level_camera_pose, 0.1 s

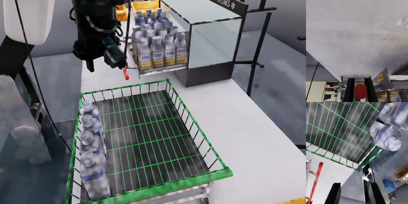R -163 287 532, -15 97 17, -74 0 -68, 46. L -239 445 1133, 15 82 -55, 96 0 27, 15. Camera 575, -2 63 77, 100 3 0
R459572383485597517426500432046 L440611533515582445596500527015

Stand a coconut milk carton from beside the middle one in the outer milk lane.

R456573368485598516426499433047 L440611533515582445596500527000
